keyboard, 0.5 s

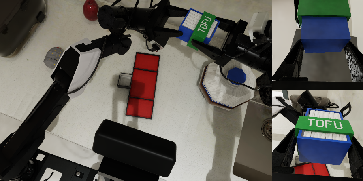R 161 404 264, -88 0 47, 47 1 88, 69. L 118 405 288, 81 -43 -40, 46 3 89, 58. Camera 781, 1 96 28, 100 -1 0

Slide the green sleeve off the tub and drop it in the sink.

R> d26 s14 x14 L> d1 f1 s1 x14
